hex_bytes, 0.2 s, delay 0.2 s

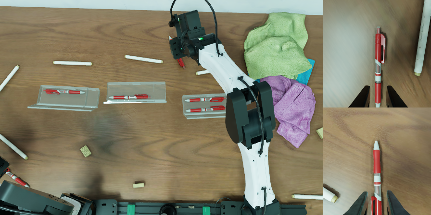R 81 858 525, -19 82 53, 94 0 35, 18. L -469 836 79, -25 96 13, 54 3 84, 17. Camera 930, 2 95 32, 100 -2 0

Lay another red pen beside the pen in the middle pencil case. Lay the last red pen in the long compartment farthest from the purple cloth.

800800800800800800D147FA7F98218107F67E9D3F
